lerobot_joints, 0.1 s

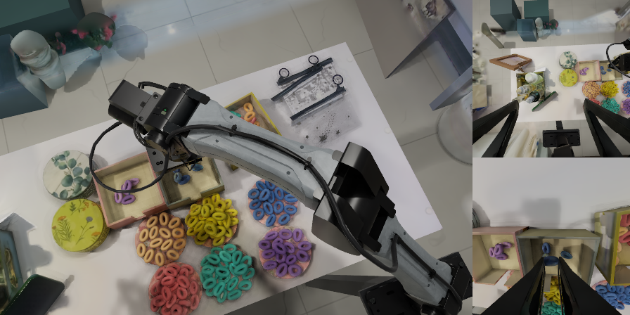R joints 41 142 131 -71 0 40, 389 30 68, 12 10 -99, 2 -99 -10, 22. L joints 12 77 99 -83 6 12, 279 350 319, 48 -1 -88, -3 -100 -1, 98. Camera 150 -4 759, 28 -10 -96, -35 -94 0
{"right_j1.pos": 41.1, "right_j2.pos": 141.8, "right_j3.pos": 131.5, "right_j4.pos": -70.8, "right_j5.pos": -0.1, "right_j6.pos": 40.4, "right_grip.pos": 22, "left_j1.pos": 12.0, "left_j2.pos": 77.2, "left_j3.pos": 98.9, "left_j4.pos": -83.4, "left_j5.pos": 6.2, "left_j6.pos": 12.1, "left_grip.pos": 100}

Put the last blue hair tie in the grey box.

{"right_j1.pos": 40.8, "right_j2.pos": 142.8, "right_j3.pos": 128.7, "right_j4.pos": -68.9, "right_j5.pos": -0.2, "right_j6.pos": 40.5, "right_grip.pos": 35, "left_j1.pos": 12.0, "left_j2.pos": 77.2, "left_j3.pos": 98.9, "left_j4.pos": -83.4, "left_j5.pos": 6.2, "left_j6.pos": 12.1, "left_grip.pos": 100}
